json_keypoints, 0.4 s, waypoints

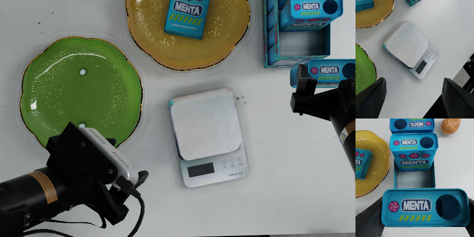R 349 -245 233, 64 -3 -77, -3 -100 1, 80. L 232 63 258, 16 -58 -80, -65 -67 35, 63. Camera 288 -29 805, 0 2 -100, -4 -100 -2
{"right": {"points": [272.6, -242.2, 325.6, 350.6, -195.4, 232.7, 347.4, -295.4, 233.5]}, "left": {"points": [212.4, 131.7, 354.1, 204.5, 34.5, 272.6, 258.5, 90.8, 243.0]}}

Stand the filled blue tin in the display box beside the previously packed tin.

{"right": {"points": [310.1, -236.3, 320.5, 387.5, -192.9, 227.2, 385.5, -286.3, 228.8]}, "left": {"points": [212.2, 131.5, 354.1, 204.0, 34.0, 272.7, 258.8, 91.1, 242.9]}}
